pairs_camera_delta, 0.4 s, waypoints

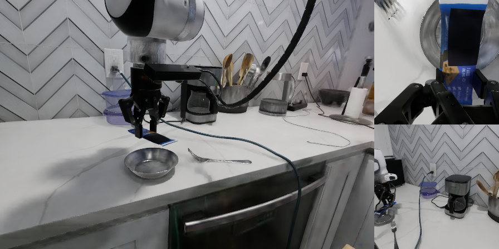R -107 18 512, -8 95 31, -67 18 -72, 38. Camera 269, 5 -95 -31

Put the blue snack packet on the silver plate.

position x=+5 y=+20 z=-17 rotation rx=+1.0 ry=-1.6 rz=-0.5 grip=-38
